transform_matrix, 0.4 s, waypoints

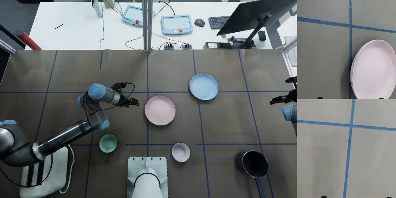R 446 -816 203, -2 2 -100, 8 -100 -2, 88. L 451 93 147, -1 -52 -86, -1 -86 52, 81. Camera 192 -5 1068, 31 0 -95, -1 -100 0
right matrix: 0.997 0.078 -0.022 0.446 0.079 -0.997 0.022 -0.816 -0.020 -0.024 -1.000 0.203; gripper: 0.088
left matrix: 1.000 -0.013 -0.007 0.451 -0.015 -0.856 -0.516 0.093 0.000 0.517 -0.856 0.147; gripper: 0.081

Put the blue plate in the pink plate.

left matrix: 1.000 -0.011 -0.003 0.450 -0.011 -0.856 -0.517 0.122 0.003 0.517 -0.856 0.179; gripper: 0.088
